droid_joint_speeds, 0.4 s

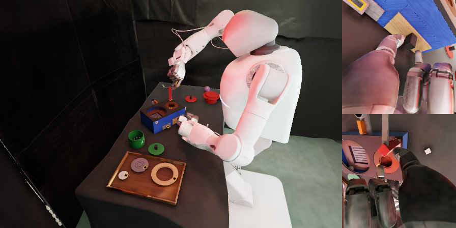R joints 131 -29 -62 86 -131 -46 24, 494 -126 200, 48 12 -87, 19 -98 -3, 33, tips -46 -74 198, -44 -115 198, -24 -78 95, -3 -79 90, 15 -86 80. L joints 26 -37 34 90 93 -39 -18, 395 4 38, 81 -55 -17, -56 -83 0, 34, tips -48 74 196, -47 117 196, -26 77 97, -6 78 92, 12 85 81. Camera 159 968 784, 24 -78 -58, -95 -30 0

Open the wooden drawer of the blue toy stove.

[0.00, 0.00, 0.00, 0.00, 0.00, 0.00, 0.00, 0.63, 0.000, 0.000, 0.000, 0.000, 0.000, 0.000, 0.000, 0.000, 0.000, 0.000, 0.000, 0.000, 0.000, 0.000, 0.000, 0.08, 0.02, -0.09, -0.07, 0.03, 0.04, -0.03, 0.62, 0.000, 0.000, 0.000, 0.000, 0.000, 0.000, 0.000, 0.000, 0.000, 0.000, 0.000, 0.000, 0.000, 0.000, 0.000]
